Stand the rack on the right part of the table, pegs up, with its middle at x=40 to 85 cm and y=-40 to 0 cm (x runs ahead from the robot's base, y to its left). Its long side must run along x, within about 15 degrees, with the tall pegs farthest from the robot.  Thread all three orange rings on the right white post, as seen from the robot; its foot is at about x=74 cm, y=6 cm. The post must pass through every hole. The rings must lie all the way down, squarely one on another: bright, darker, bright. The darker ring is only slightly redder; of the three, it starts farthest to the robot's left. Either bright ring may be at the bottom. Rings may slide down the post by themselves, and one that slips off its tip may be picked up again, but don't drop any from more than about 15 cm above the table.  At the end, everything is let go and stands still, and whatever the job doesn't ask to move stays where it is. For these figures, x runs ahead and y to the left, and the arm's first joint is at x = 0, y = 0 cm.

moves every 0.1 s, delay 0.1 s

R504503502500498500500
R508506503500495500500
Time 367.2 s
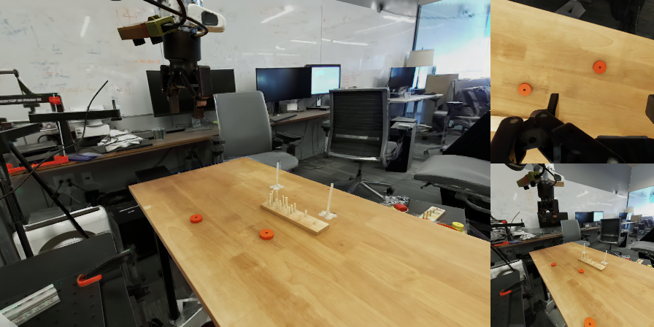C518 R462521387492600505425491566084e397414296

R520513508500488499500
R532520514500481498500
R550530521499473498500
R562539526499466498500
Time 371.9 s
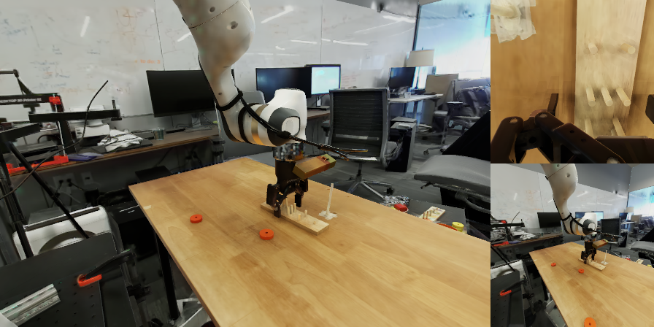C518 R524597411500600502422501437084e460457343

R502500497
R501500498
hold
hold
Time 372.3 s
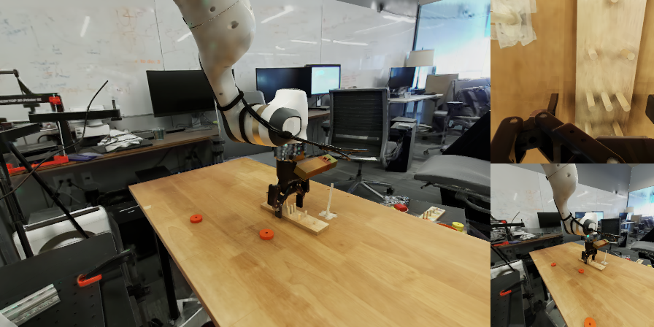C518 R525597410501600502422501437084e460457343

hold
hold
hold
hold
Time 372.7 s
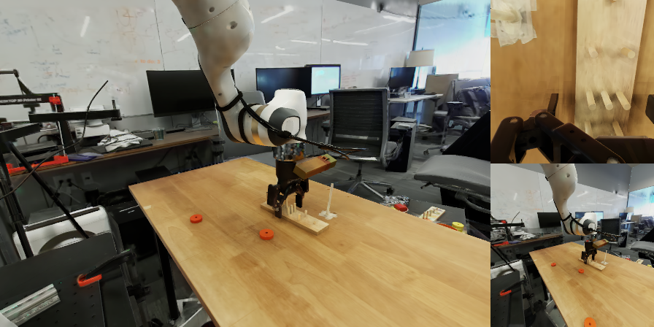C518 R525597411501600501423501437084e460457343

hold
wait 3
R499499500500500500460
R499499500500500500460
R499499500500500500460
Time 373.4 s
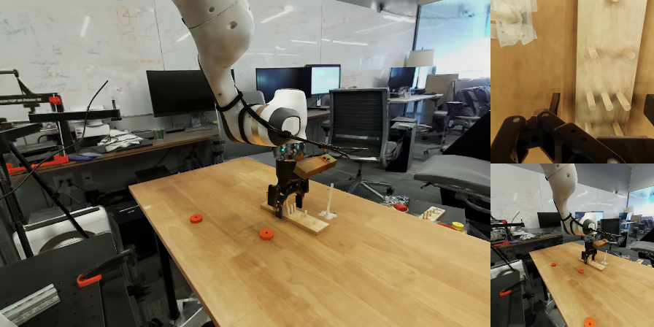C518 R525597411501600501423501437072e460457343

R499499500500500500460
R499499500500500500460
R499499500500500500460
R499500500500500500460
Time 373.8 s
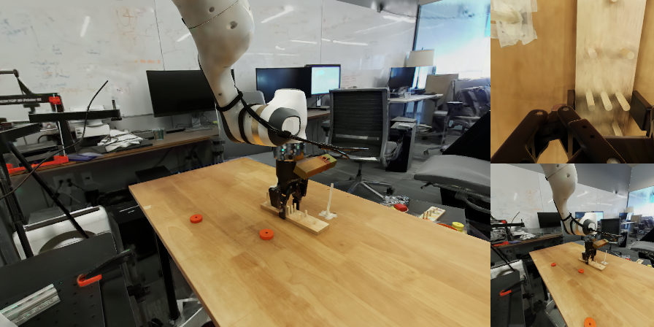C518 R525597411501600501423502437054e460457343

R499500500500500500460
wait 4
R500495499
R500491499
R499479496500503500490
R499467492500506500490
R496459478500520501490
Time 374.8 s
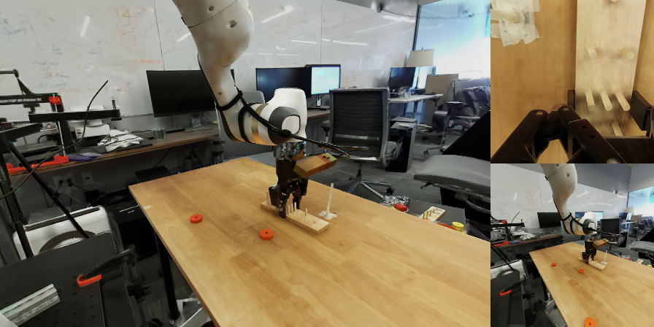C518 R526594411502600502422503438054e459455343

R492457463499532501490
R488465449500542502490
R485475440500546502490
R484484437500548502490
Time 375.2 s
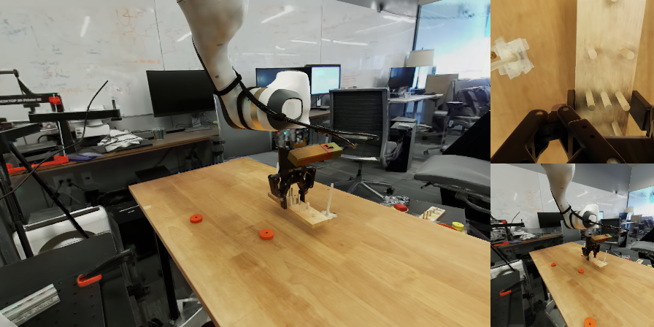C518 R526585401502600500405502469054e455447339

R486490438501549501490
R492493441502550500490
R498494444502550499490
R507493447502550498490
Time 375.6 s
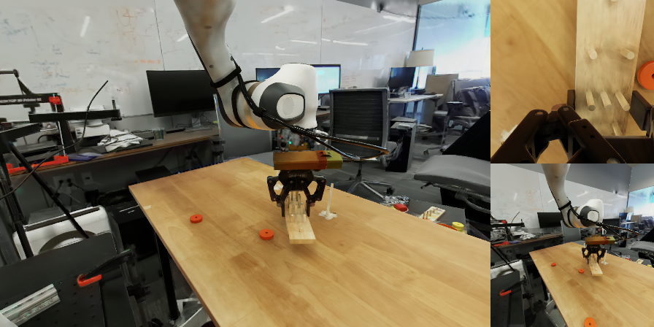C518 R525584383500600498402500518054e452441335

R514493451502550498490
R522496456502550498490
R527500460502550499490
R526514468502543499490
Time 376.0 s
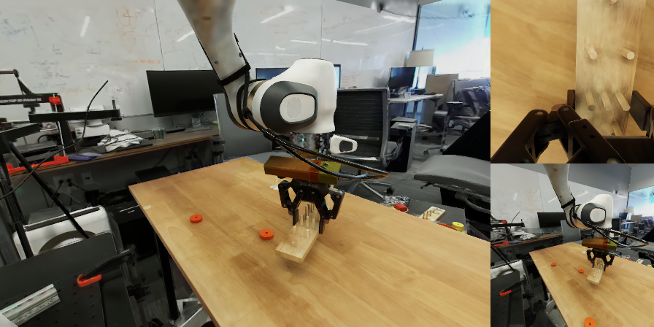C518 R530584367500600498423502564054e452439332

R524527475501536499490
R517536487501523499490
R514539496501513499490
R512533502501506499490
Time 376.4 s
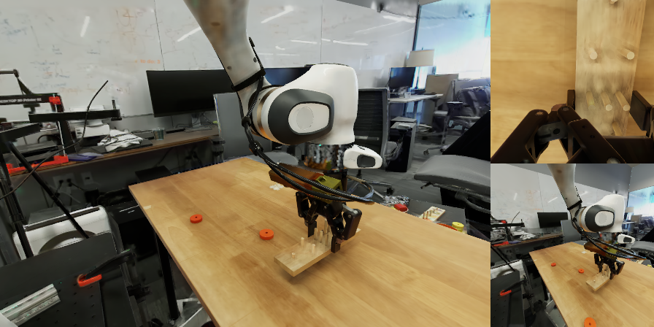C518 R534590360500600497444502583054e455442333

R511525504502503499490
R510515505502502499490
R509508506503502499490
R508504506503502499490
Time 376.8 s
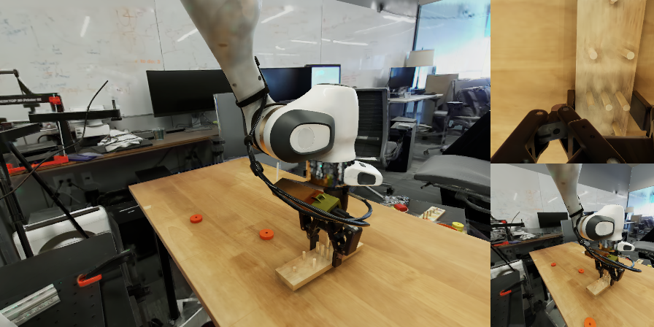C518 R534595359500600496445503584054e457446335

R507503505503501499490
R506504505503501499490
R506504504503501499490
R505504504
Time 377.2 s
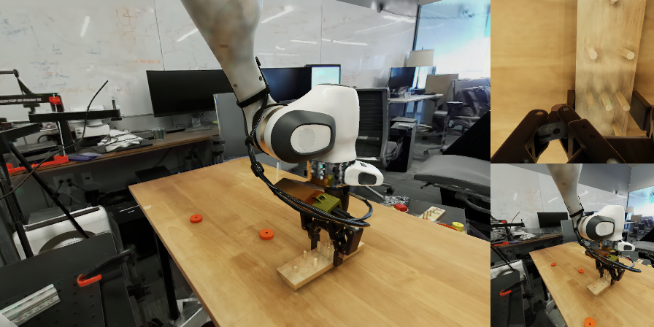C518 R535595360501600497446502584054e458447335

R504503502
R502502501
hold
hold
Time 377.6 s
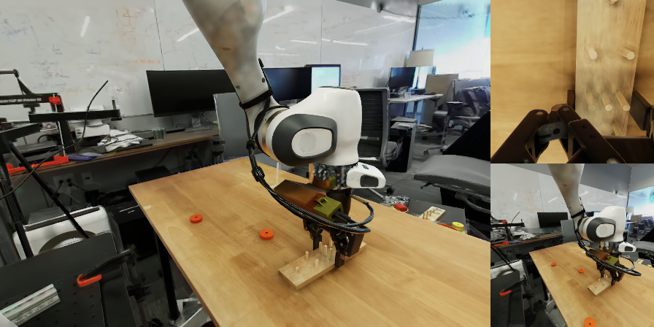C518 R536596360501600499447501585054e459447335

hold
hold
hold
hold
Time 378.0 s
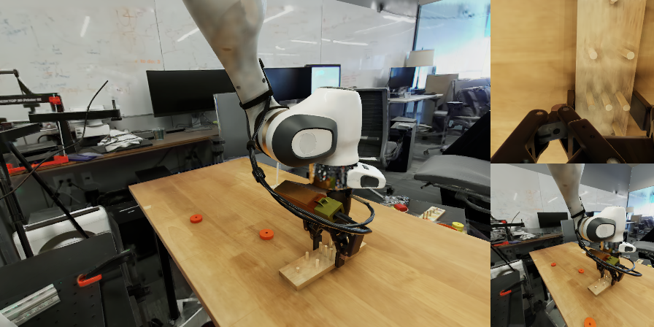C518 R536596361501600499446501584054e459447335

R499499500500500500514
R499499500500500500512
R499499500500500500512
R499499500500500500507
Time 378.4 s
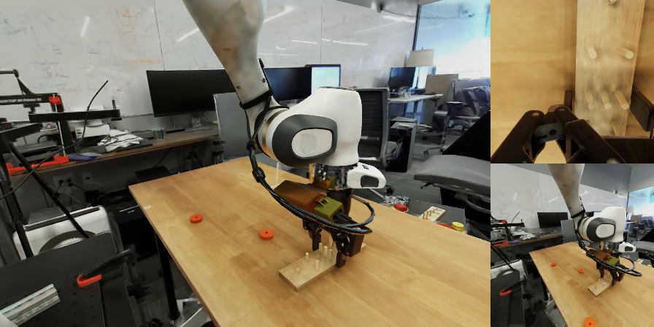C518 R536596361501600499446501584066e459447335

R499500500
hold
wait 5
R499494499500500500518
R499488499500500500518
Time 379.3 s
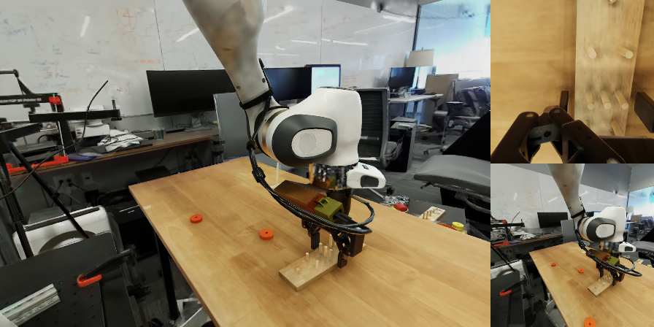C518 R536596361501600499446501584069e458447334

R499471499500500500515
R498455498499500500506
R490447488499502501500
R479445477498503502500
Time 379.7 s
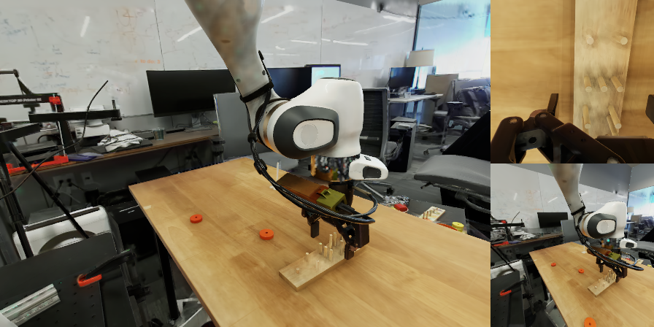C518 R539589362503600501446501584084e456443332

R463460457497507503500
R450476442497510503500
R438491428497514503500
R433499422497517501500
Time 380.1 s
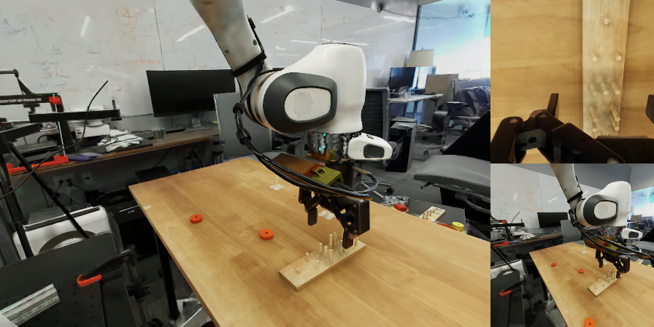C518 R530580350501600501452500588084e449434327

R432502421498518500500
R432502423499519500500
R440511433500516500500
R448520443501514500500
